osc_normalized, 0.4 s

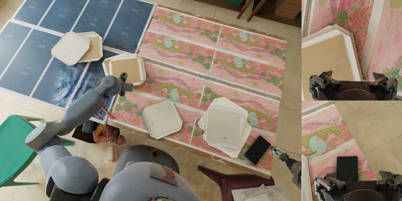R 343 -607 126, 38 -19 -91, -45 -89 0, 102. L 491 324 42, 42 4 -91, -89 -16 -42, 100. Camera 163 57 994, 27 8 -96, 31 -95 1

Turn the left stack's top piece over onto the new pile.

[0.000, 0.000, 0.000, 0.000, 0.000, 0.000, -1.00, 0.067, 0.038, -0.023, 0.024, 0.034, 0.075, -0.94]
